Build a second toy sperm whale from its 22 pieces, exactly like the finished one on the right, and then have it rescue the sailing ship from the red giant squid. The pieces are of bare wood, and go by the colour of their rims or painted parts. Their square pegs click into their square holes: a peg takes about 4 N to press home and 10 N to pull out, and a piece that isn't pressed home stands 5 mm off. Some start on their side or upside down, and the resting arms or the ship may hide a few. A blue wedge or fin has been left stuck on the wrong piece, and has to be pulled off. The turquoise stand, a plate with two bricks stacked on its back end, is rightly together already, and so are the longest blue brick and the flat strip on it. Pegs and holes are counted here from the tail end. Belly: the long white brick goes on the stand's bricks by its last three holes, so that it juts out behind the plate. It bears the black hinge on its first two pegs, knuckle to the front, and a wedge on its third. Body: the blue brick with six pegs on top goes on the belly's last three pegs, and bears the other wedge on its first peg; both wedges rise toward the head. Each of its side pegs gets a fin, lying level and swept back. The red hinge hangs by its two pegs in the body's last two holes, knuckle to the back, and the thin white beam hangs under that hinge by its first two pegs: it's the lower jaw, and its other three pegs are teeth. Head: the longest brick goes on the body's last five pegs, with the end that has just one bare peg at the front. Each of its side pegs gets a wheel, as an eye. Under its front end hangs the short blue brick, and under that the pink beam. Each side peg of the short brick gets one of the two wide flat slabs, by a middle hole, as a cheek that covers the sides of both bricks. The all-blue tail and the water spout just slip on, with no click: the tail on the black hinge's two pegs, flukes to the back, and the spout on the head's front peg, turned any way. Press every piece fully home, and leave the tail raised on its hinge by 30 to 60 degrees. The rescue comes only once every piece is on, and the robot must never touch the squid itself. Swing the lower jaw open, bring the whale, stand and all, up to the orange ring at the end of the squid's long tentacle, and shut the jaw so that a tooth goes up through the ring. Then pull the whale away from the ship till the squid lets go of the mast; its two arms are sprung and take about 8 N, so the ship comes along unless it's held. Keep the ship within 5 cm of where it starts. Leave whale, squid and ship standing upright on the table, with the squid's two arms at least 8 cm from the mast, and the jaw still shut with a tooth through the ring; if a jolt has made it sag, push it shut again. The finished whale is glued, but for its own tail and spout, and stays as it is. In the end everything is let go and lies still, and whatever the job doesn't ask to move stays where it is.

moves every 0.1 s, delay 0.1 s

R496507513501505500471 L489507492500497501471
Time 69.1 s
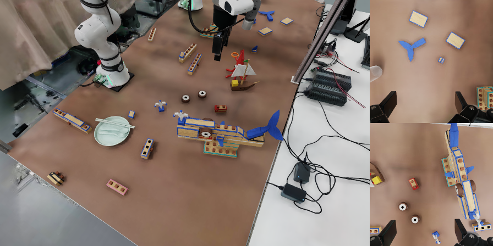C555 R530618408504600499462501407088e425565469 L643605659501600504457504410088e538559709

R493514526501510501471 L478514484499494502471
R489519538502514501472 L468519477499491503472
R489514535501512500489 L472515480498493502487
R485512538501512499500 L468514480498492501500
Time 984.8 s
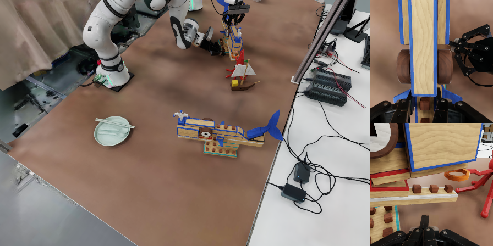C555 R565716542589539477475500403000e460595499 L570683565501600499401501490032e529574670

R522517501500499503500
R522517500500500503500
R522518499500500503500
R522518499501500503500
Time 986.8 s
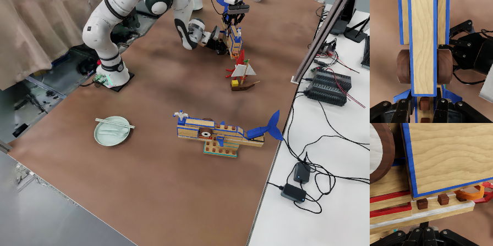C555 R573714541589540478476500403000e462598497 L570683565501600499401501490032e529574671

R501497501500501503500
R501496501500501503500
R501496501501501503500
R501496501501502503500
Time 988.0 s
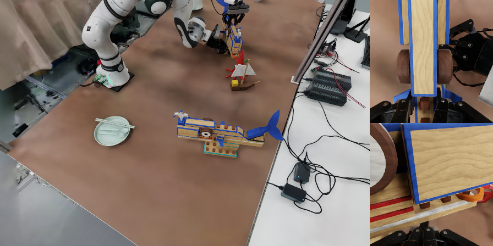C555 R573713541588543477475500403000e461597496 L571683565502600499400502490032e529574670

R502501501
R502501501
R501501501
R501502501
R501502501
R501502501
R501502501
R501506501
R500511501
R487504505
R474496508
R461488512 L500497499
R463488507 L500496499
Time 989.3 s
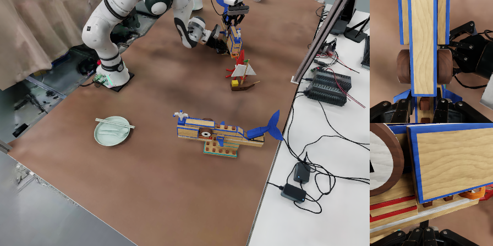C555 R571713544587543478475501403000e461596497 L570684565502600500400502490032e529574670

R450478503 L500496500
R440468499 L501497500
R441452488500500502500 L501497501
R446437477500499504500 L501498501
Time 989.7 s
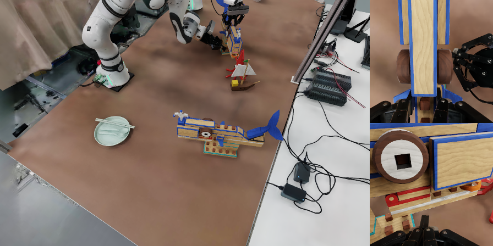C555 R558705549587545479476500403000e453586497 L570684564502600499400502491032e529574670

R460447472500499504535 L500498501
R465444463499499506535 L500498501
R465445459499499507534 L500498502
R464440459499499509520 L500499502
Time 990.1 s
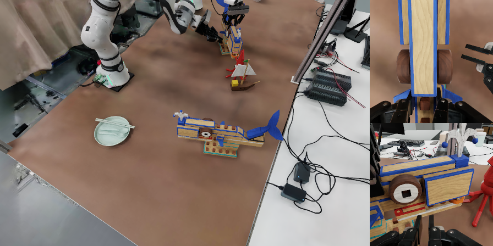C555 R553690544585549481478500402028e441573495 L571684564502600499400502490032e529574670

R463434459499498509507 L500499502
R462430458498498509500 L499499502
R461429458498499508500 L499499502
R460430457498499508500 L499499502
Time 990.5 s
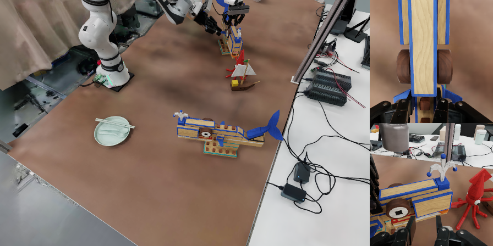C555 R547666536579559485482499402035e419561494 L571684564502600499400502490032e529574670

R461432457498500508500 L499499502
R462436456498500508500 L499499502
R469455463498501505500 L499499502
R469460465499501505500 L499499502
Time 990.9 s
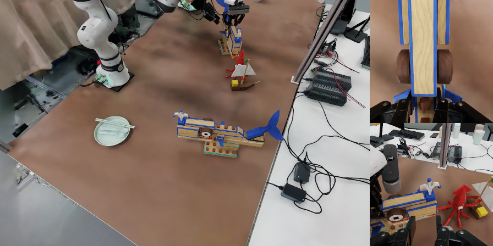C555 R542646528575564487485497401035e399556497 L571684564502600499400502490032e529574670

R473477473500502504500 L499499502
R471469472500501506500 L499499502
R469458469500501507500 L499499502
R466447464500500510500
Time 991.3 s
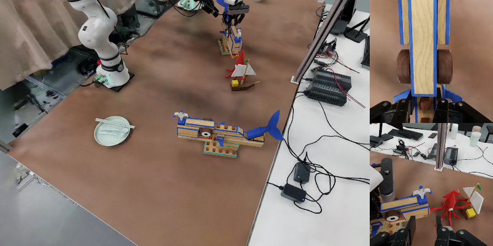C555 R538633522572569488487496401035e386555496 L571683564502600499400502490032e529574670

R463441462500500511500
R466461457501498516500
R473481453502497521500
R482500463502498518500
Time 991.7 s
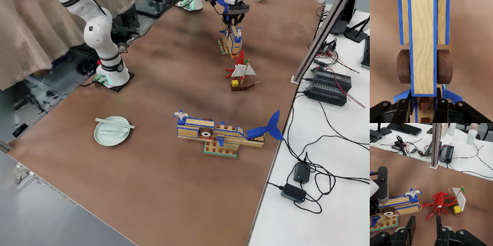C555 R531618512564576490490495401035e377555490 L571683564502600499401502490032e529574670

R499511465502497519500
R511515467502497521500
R514516474502497519500
R526520474502498518500
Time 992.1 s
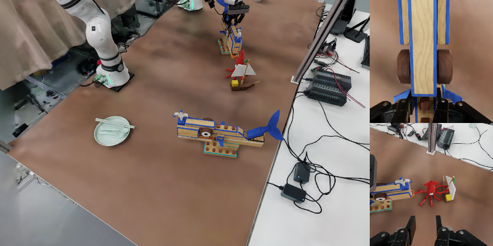C555 R531618500550586494497495400035e381555486 L571683565502600500401502490032e529574670

R533526476502498517500
R536530476501498517500
R538535476501499516500
R538538477501499515500
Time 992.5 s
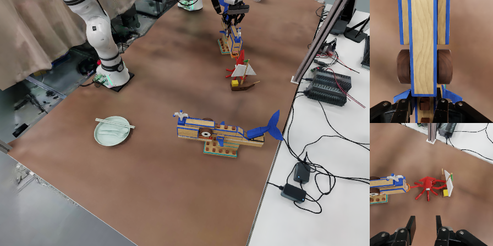C555 R541623494539592496501496400035e395555487 L570683565502600499400502490032e529574670

R537541478501499514500
R527534483500500511500
R526534482500500511500
R526534481501500511500
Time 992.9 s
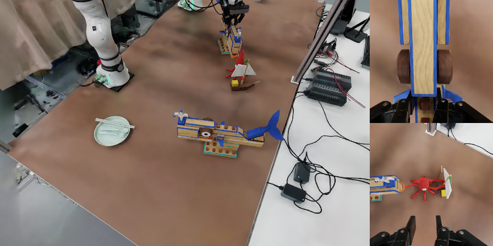C555 R550632490531595497504496400035e410557489 L570683565502600499400501490032e529574670

R528536477501500512500
R523531478500501511500
R525533476500501511500
R527535477501501511500
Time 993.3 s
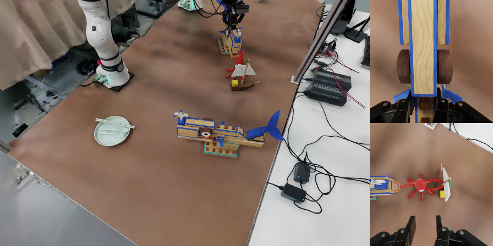C555 R556638486525597498506496400035e421561490 L570683565502600499400501490032e529574670

R530538475501500512500
R524532477501501510500
R526534477500501511500
R527535477501501511500
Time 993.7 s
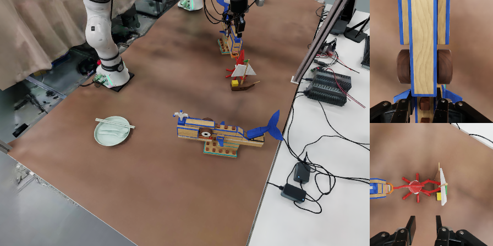C555 R565646481516599499508497400035e435568491 L570683565502600499400501490032e529574670

R528536477501500512500
R524532479501500510500
R523531481501501509500
R520527483501501508500
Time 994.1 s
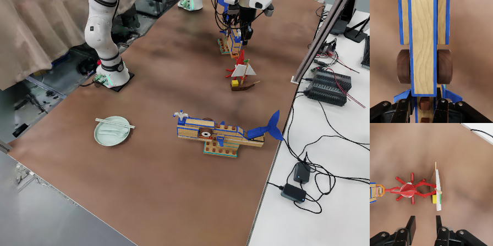C555 R572653476509600499510498401035e446577490 L570683565502600499400501490032e529574670

R516524485501501508500
R514521486501501507500
R511519487501501506500
R509518489501502506500
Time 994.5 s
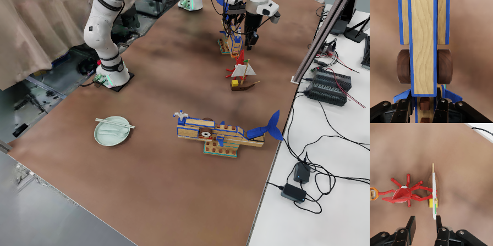C555 R577657474506600499512499401035e453585488 L570683565502600499400502490032e529574670

R506517490501502505500
R505516490501502505500
R504516490501502505500
R504516490501502505500
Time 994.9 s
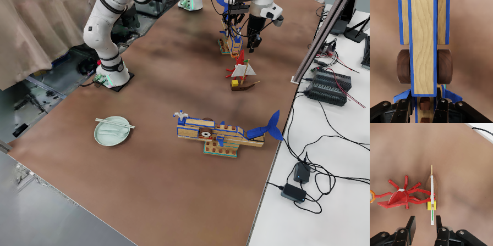C555 R579659473504600499512499401035e457590487 L570683565502600499400502490032e529574670

R502514491501502505500
R501513492501502504500
R499511493501502504500
R497510494501502503500
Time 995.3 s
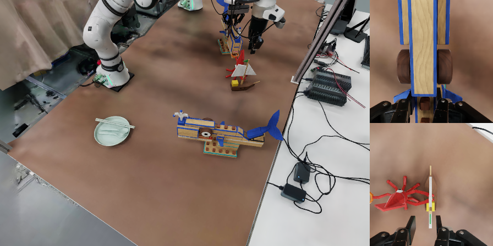C555 R581660472503600499512499401035e459593486 L570683565502600499400502490032e529574670

R496510494501502503500
R495510494501502503500
R496509495501502503500
R498507497
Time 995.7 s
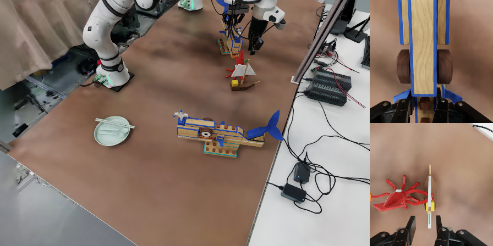C555 R579662471500600500511500401035e460595485 L570683565502600499401502490032e529574670

R500503499
hold
hold
R499498501
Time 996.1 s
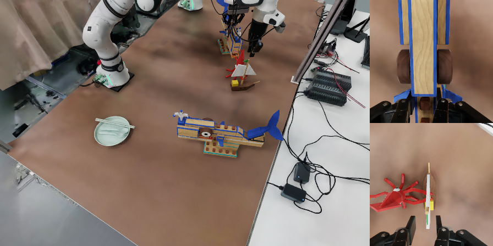C555 R580663471500600500511500401035e461596485 L570683565502600499401502490032e529574670

hold
hold
hold
hold
hold
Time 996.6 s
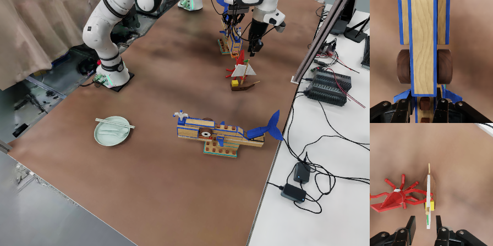C555 R580663471500600500511500401035e461596485 L570683565502600499401502490032e529574670

hold
hold
hold
hold
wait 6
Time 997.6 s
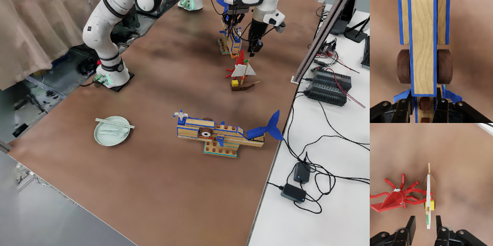C555 R579663471499600500510500401035e461596485 L570683565502600499401502490033e529574670

hold
hold
hold
hold
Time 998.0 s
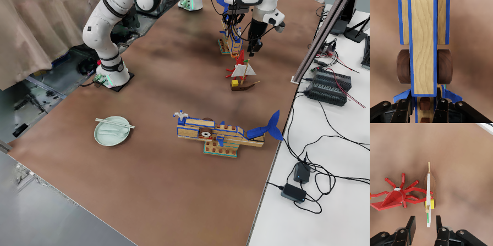C555 R579662471499600500510501401035e461596485 L570683565502600499401502490033e529574670

R502501500
hold
hold
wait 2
R501516499499500500492 L499499501500500500540
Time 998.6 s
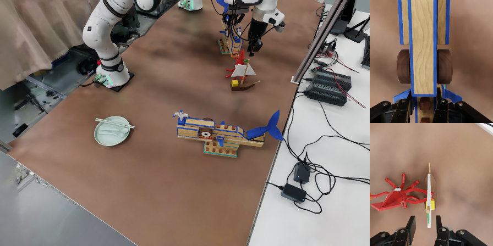C555 R579662471500600500510500401035e461596485 L570683565502600499401502490033e529574671

R501531498499501500492 L499498503500500500540
R500541498500501500492 L498497504500500500540
R499542499 L498499505501500500540
R498537499 L497506508502500500536
